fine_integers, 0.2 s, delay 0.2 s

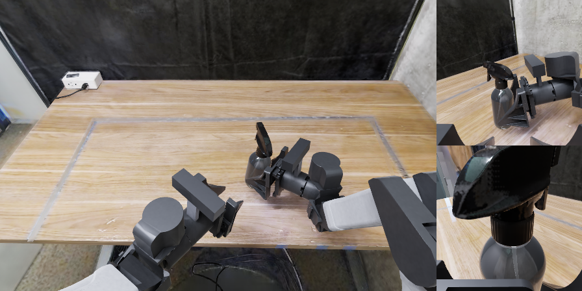R 463 -71 58, 60 79 -15, 79 -61 -5, 56. L 330 3 157, 75 -65 -10, -66 -75 -7, 47. Camera 34 21 635, 69 1 -73, 1 -100 -1
46287,-7081,5800,-18140,-8520,-15316,5591,33007,329,15666,18997,-7926,17717,4675

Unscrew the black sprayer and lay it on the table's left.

43356,-6213,7032,-14784,-11201,-13061,1470,34972,-1381,15888,18655,-7766,17993,4714
